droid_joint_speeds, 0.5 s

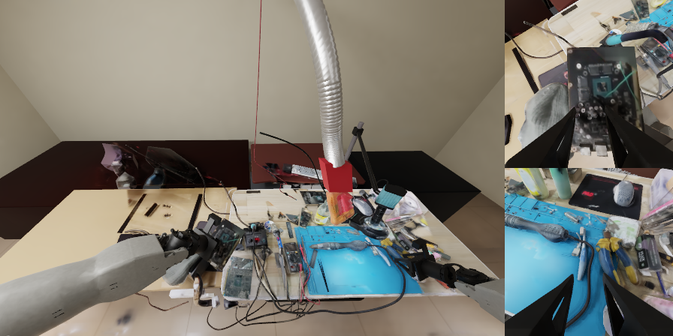R joints 20 -76 20 84 -65 -2 14, 464 -591 72, 67 21 -71, 30 -95 0, 46. L joints 44 69 -76 -120 80 36 -25, 487 200 193, 48 -29 -83, -55 -83 -3, 45. Torso joints -205. Base. Camera 152 63 828, 78 -2 -63, -2 -100 1

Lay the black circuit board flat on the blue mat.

[0.05, -0.04, -0.01, 0.02, 0.00, 0.00, 0.00, 0.48, -0.25, -0.11, -0.40, -0.49, -0.41, -0.01, -0.28, 1.00, -0.013, 0.000, 0.000, 0.007]
